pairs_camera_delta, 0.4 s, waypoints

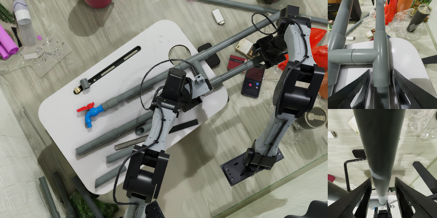R 338 -174 1309, -28 29 92, 47 88 -13, 51. L 117 -63 1289, 59 -20 78, 46 88 -11, 49. Camera 1285, 0 -14 -99

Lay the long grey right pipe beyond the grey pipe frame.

R: position x=+0 y=+0 z=+0 grip=-5 | L: position x=+0 y=+0 z=-1 rotation rx=+0.1 ry=-0.1 rz=-0.2 grip=-5
